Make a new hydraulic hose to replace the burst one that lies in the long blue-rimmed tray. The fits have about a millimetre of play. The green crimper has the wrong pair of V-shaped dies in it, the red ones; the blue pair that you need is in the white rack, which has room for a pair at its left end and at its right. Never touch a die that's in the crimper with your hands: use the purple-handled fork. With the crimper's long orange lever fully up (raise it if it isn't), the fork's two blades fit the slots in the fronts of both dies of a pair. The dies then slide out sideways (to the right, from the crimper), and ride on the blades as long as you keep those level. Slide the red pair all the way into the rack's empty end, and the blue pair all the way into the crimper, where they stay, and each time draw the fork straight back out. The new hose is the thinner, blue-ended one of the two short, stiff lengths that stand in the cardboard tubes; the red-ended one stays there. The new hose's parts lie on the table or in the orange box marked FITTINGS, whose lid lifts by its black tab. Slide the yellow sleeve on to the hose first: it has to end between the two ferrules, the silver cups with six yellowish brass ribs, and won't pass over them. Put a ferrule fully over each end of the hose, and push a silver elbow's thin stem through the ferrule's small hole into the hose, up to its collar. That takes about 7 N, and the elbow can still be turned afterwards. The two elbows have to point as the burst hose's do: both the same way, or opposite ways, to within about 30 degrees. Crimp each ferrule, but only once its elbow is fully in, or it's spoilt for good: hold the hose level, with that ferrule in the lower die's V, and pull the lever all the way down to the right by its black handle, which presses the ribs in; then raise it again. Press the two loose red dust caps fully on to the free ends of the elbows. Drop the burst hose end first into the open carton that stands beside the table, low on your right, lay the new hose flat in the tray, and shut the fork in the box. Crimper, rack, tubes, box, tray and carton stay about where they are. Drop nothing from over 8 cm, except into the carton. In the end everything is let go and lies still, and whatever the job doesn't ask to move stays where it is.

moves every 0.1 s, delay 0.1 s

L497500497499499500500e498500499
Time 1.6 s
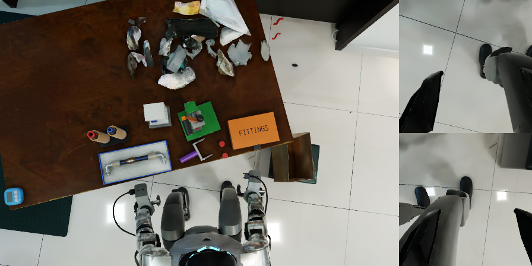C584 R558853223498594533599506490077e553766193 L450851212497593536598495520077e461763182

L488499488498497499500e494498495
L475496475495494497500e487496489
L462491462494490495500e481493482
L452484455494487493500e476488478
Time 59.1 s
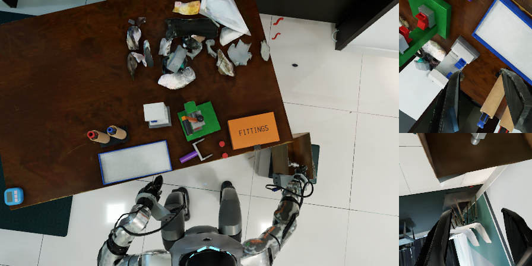C584 R616826238552579532489469594050e572753202 L470763236519577561433556451038e438746174

R474518489507512519500e506501487
R469516492511515523500e508500484
R466510499514517525500e510498482
R467501507518517526500e511497481
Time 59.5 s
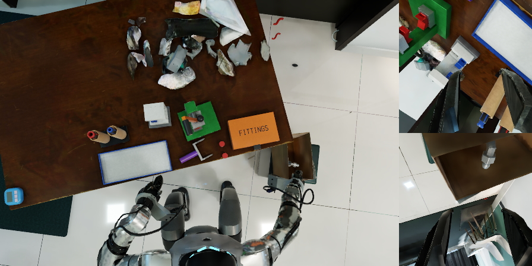C584 R608831233539586532513460591050e574753197 L470763236519577561433556451038e438746174

R470492515520517525500e511496480
R476484521521516523500e510495481
R481477526521514519500e508495483
R487473527520511516500e507495485
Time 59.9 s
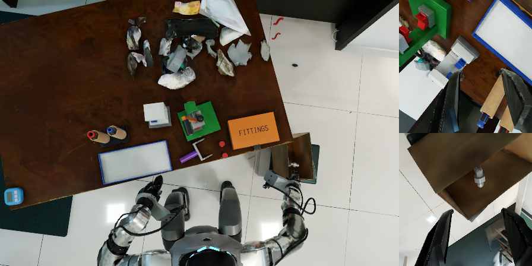C584 R601827237525586545541449575050e578751191 L470763236519577561433556451038e438746174

R491475523517508512500e505496488
R494481517512505508500e503497492
R495489511507502505500e502499496
R495495506504501503500
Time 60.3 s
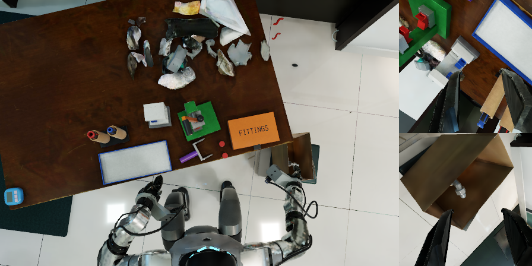C584 R600821242521581554551443564050e580750187 L470763236519577561433556451038e438746174

R496498503
R496498502
R496499502
R496499502
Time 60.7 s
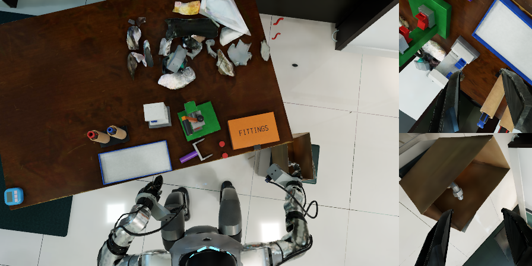C584 R600821243521581555552443564050e580750187 L470763236519577561433556451038e438746174

R497499502
R497499502
R497499502
R496499502
R496499502
R497499502
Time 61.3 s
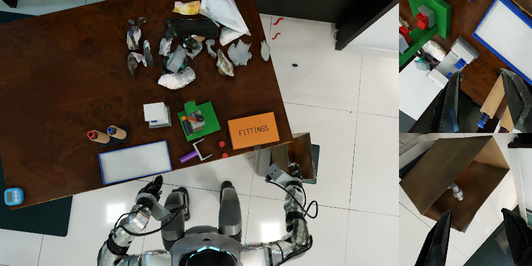C584 R600821243521581555552443564050e579750187 L470763236519577561433556451038e438746174

R497499501
R497500501
R492500502502500503500e499501498
R480500506504502509500e498504496
R462498511508505517500e495507492
R446493516512508526500e492510488
R438484520515510532500e490511485
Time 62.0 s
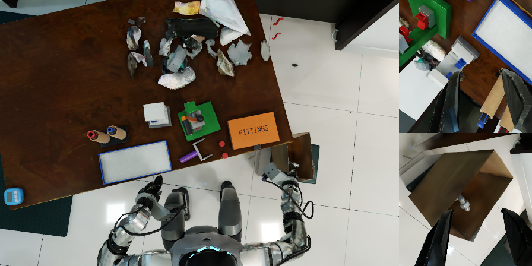C584 R589821245511580560564448557050e578752185 L470763236519577561433556451038e438746174

R435472523517512535500e488512483
R439459525519513537500e487512481
R447450524519513536500e486511480
R458443522520512534500e486510481
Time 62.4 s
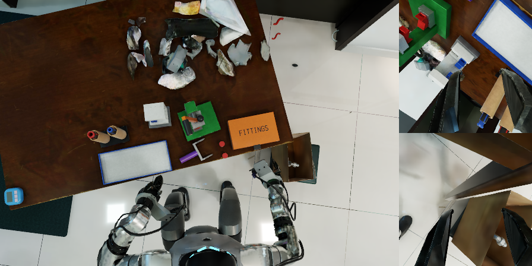C584 R570814251492569572586469540050e574756179 L470763236519577561433556451038e438746174

R469441518519511530500e486508482
R479444512517509525500e487506483
R486452509514507519500e490504487
R492466505510504512500e493502491
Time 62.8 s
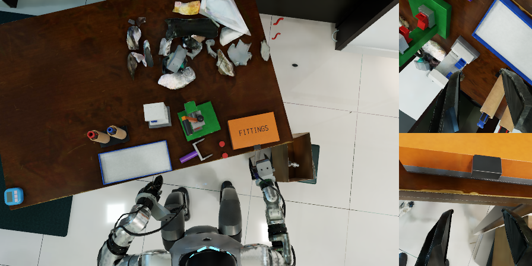C584 R559795256483548586597496522050e570758173 L470763236519577561433556451038e438746174

R495480503506502507500e496501495
R498489501503501503500
R498493501
R498494500
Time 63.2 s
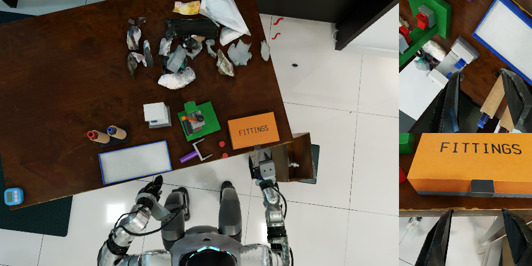C584 R558792257482545588598500520050e569759172 L470763236519577561433556451038e438746174

R498494500
R497494500
R497494501
R498494500
R498494500
R497494501
R497494501
R497494501
R497494501
R497494501
R499495500
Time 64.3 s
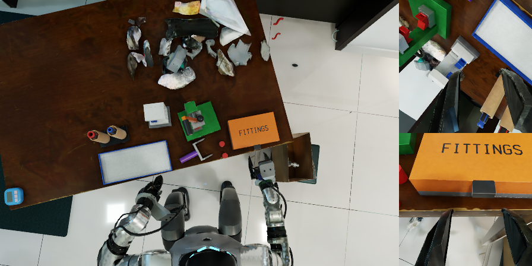C584 R558791257481544588598500520050e569759172 L470763236519577561433556451038e438746174

R500497500
hold
hold
hold
R500501502501500501460
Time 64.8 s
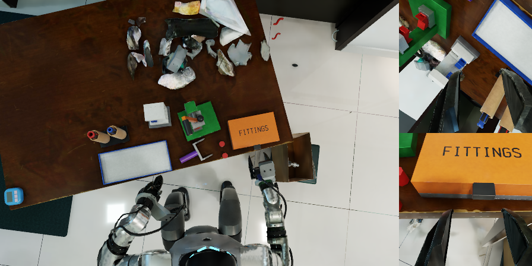C584 R558790257482544588598500520050e568759172 L470763236519577561433556451038e438746174

R500502505501500501460
R501505506500501500465
R501506505500500500484
R500506504
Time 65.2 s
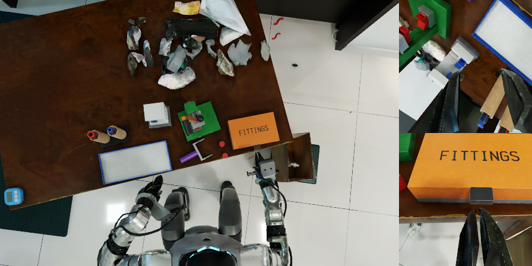C584 R558791259482542589598502519000e568760173 L470763236519577561433556451038e438746174

R501506504
R500505504
R500505503
R499504503499500500500
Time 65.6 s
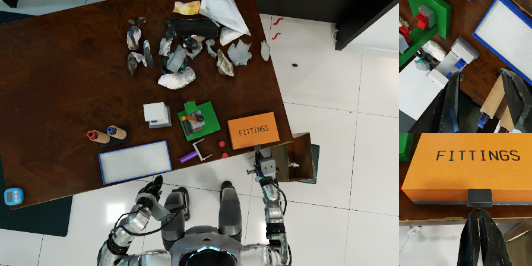C584 R559792260482542589598502519000e568760175 L470763236519577561433556451038e438746174

R499504503
R499504503
R500504503
R500503503
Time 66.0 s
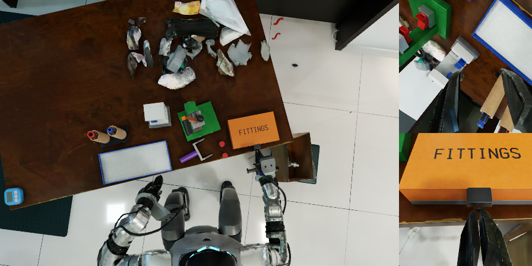C584 R559793261482542589598503518000e567761176 L470763236519577561433556451038e438746174

R499503503501500499500
R499503503
R499503504
R500503504
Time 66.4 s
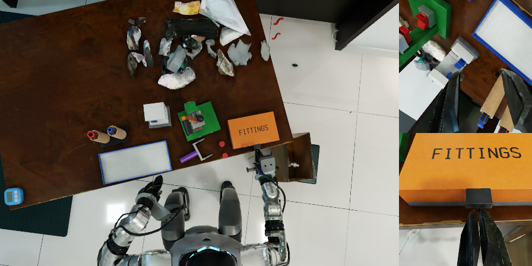C584 R559794262483542589598503518000e567761177 L470763236519577561433556451038e438746174

R499503504
R499502503
R499501502
R498501501
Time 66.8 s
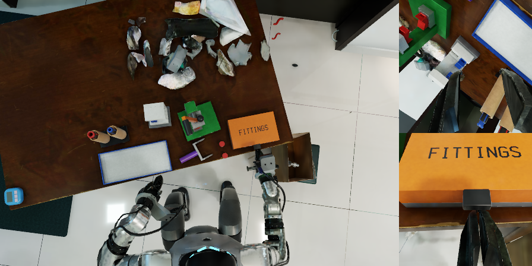C584 R559795263483542589598503518000e566761178 L470763236519577561433556451038e438746174

R498500501
hold
hold
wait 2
R499494502
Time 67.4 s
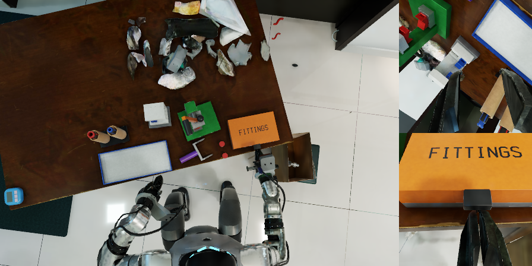C584 R559795263483542589598502518000e567761178 L470763236519577561433556451038e438746174

R499488504502500500500
R498483505503500501500
R499479506504500501500
R499479506504500502500
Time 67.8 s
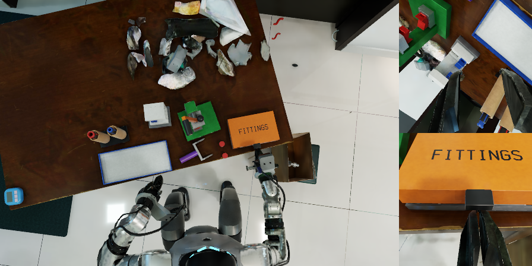C584 R558791264482541589598501519000e567761178 L470763236519577561433556451038e438746174

R499479505504500502500
R500479505504500501500
R500479505504500501500
R499481507504500501500
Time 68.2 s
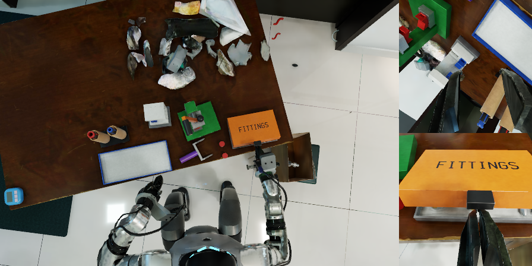C584 R558786265481538591598502520000e568760179 L470763236519577561433556451038e438746174

R499481510504501501500
R499481511504501501500
R499482511504500501500
R499483511504500502500
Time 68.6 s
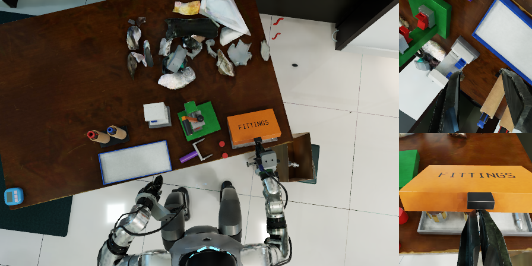C584 R557781268482535592598502519000e568760180 L470763236519577561433556451038e438746174

R499483511505500502500
R499483510504500501500
R499483510504500501500
R499484512504500501500
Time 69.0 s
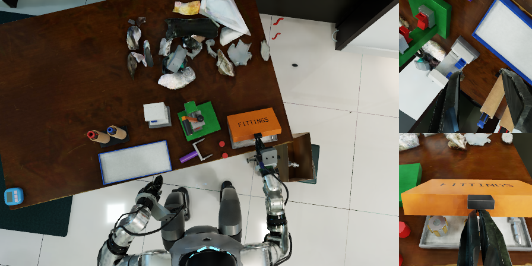C584 R556776272481531593598502520000e568760184 L470763236519577561433556451038e438746174

R499486514503501501500
R499488515
R499490514501501501500
R499491514
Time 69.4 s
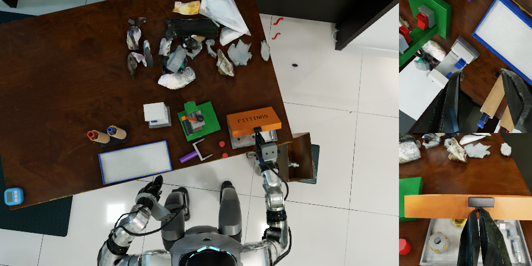C584 R555772276481528594598502519000e568760188 L470763236519577561433556451038e438746174

R498491514502500501500
R498491514
R498491514
R498493514
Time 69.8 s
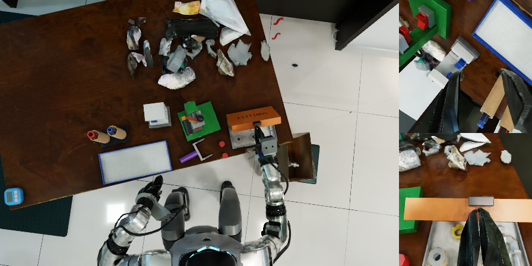C584 R554768282481526595598502520000e568760193 L470763236519577561433556451038e438746174

R499496513
R499498512
R499498511
R499499510
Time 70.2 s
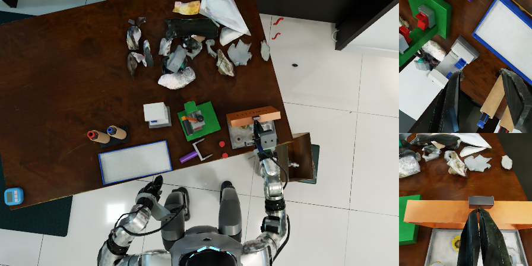C584 R553767286480526595598503519000e567759197 L470763236519577561433556451038e438746174

R499499509
R499498508
R499497508
R499497507
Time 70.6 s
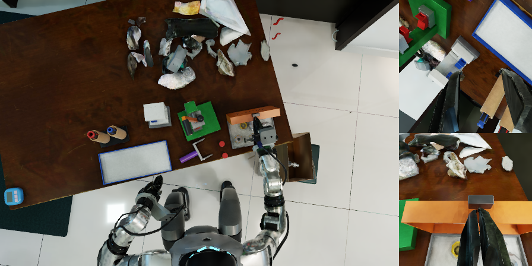C584 R553767288481526595598503519000e566758200 L470763236519577561433556451038e438746174

R499497507
R499497507
R499497506
R499497506
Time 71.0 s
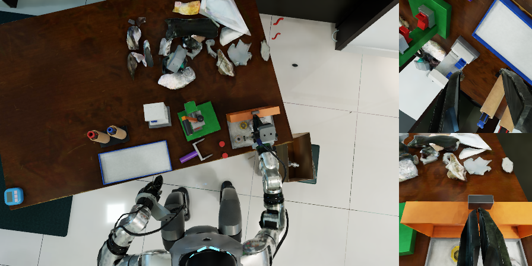C584 R553767290481526595598503519000e566758202 L470763236519577561433556451038e438746174

R499497505
R499497505
R499497505
R499497505
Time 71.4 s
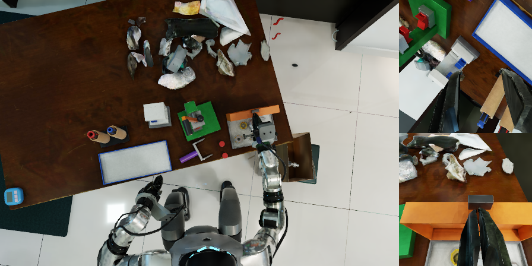C584 R552767292481527595598503519000e565758203 L470763236519577561433556451038e438746174

R499496505
R499496505
R499496506
R498496506
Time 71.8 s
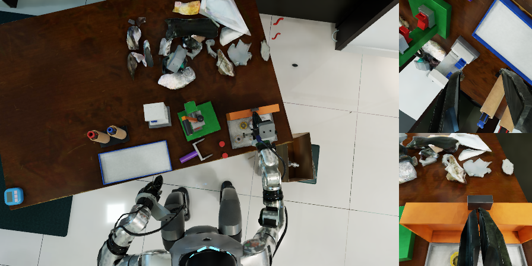C584 R552767293481527595598503519000e565757204 L470763236519577561433556451038e438746174

R498496505
R499496504
R499496504
R499496503
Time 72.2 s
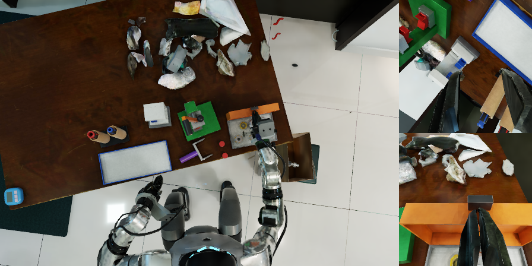C584 R552767294481527594598503519000e565757205 L470763236519577561433556451038e438746174

R499496502
R499496502
R499496502
R499496502
R499496502
R499496502
R499497502
R499497502
R499497501
R500497501
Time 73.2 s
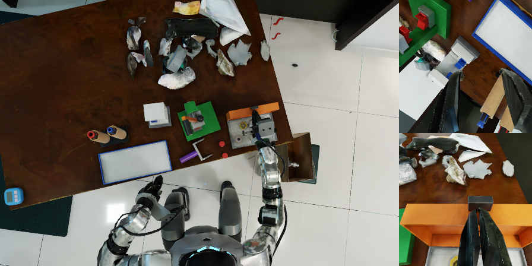C584 R552766294481526595598503519000e565757205 L470763236519577561433556451038e438746174

R500497501
R500498501
R500497501
R499497501
R500498501
R500498501
R501498499e501500499
R504499495498500501500e504500496
R508500488495500502500e507500492
R512500481492500502500e511499489
R511500474490499502500e514498485
R509500468488498501500e516496483
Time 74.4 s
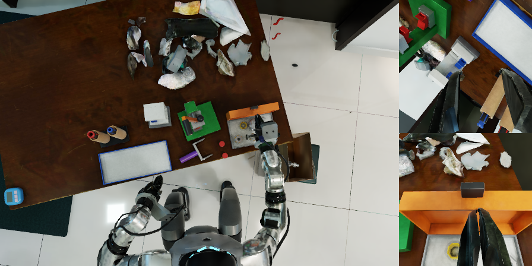C584 R556768288481535592598505518000e568757201 L470763236519577561433556451038e438746174

R506500464487496499500e516495483
R502500461487495497500e515494483
R500501461487494496500e514494484
R499501464488493495500e512494486
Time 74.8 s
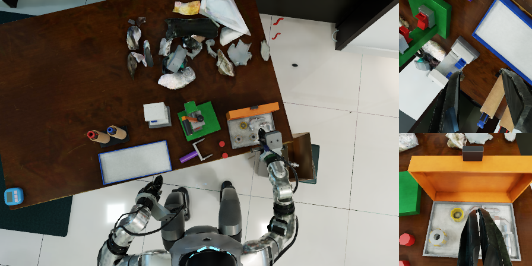C584 R557769274478550584597504523000e573755196 L470763236519577561433556451038e438746174

R499502470490494495500e509494490
R500502479494496496500e506496493
R500501489497498499500e503498496
R501499496
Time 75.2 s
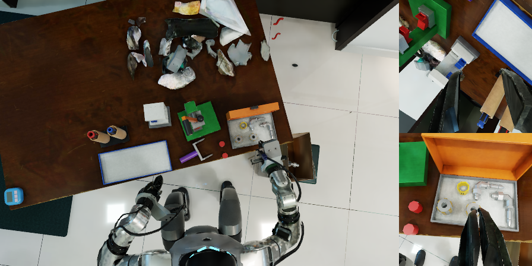C584 R557769267476558578596501528000e576754192 L470763236519577561433556451038e438746174

R502499499
R502500499
hold
hold
R502500499
R502500499
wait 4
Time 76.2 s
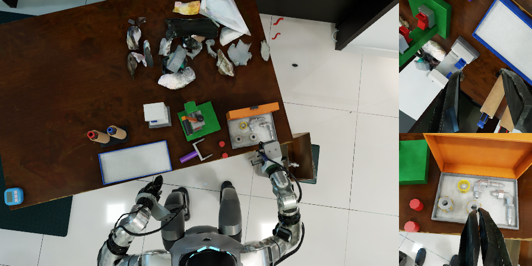C584 R557769266476558578596502528000e576754192 L470763236519577561433556451038e438746174

hold
hold
L501501501499500498500e500500502
L506504503496498491500e501502504
L513508507492495481500e502505507
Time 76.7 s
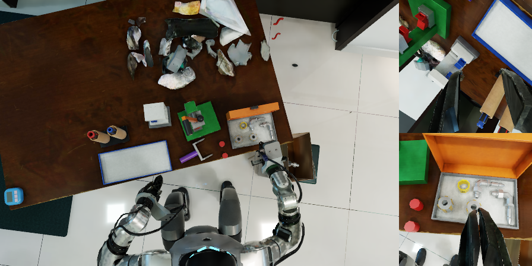C584 R557769266476558578596502528000e576753192 L470763236521577560435557450038e438747174

L520511511487492470500e504507511
L524514515483489463500e506509513
L526517518478485458500e507510516
L525521520475481457500e509510517
